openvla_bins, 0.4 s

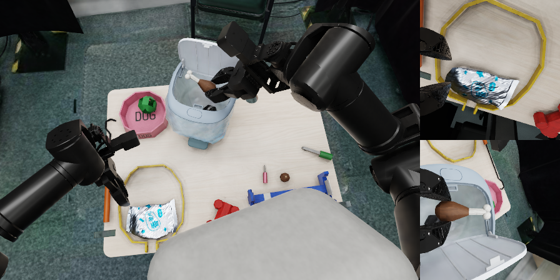R 2 -140 712, -59 0 81, 38 -88 29, 32. L -263 186 831, 28 74 61, 38 50 -78, 36. Camera 914, 0 -31 -95

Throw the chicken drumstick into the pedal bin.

126 126 129 127 128 131 0 127 128 128 128 127 129 95
